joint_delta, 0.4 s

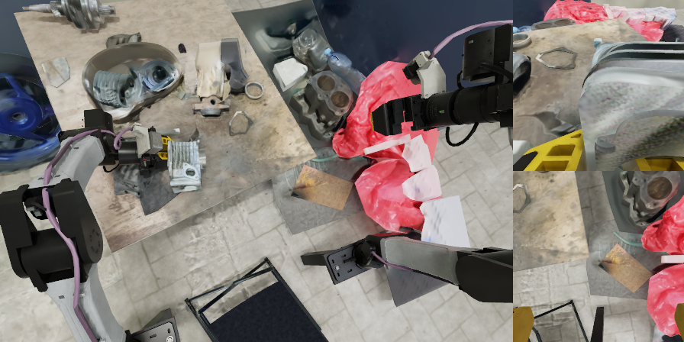R joints -14 78 97 -84 -7 -11, 275 -357 298, 44 2 -90, -2 -100 -3, 94. L joints -7 139 99 -48 74 89, 428 98 59, -11 -95 -28, -99 12 -3, 19. Camera 124 85 732, 26 -25 -93, -34 -93 16

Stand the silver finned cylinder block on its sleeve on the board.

L496466544403473523481
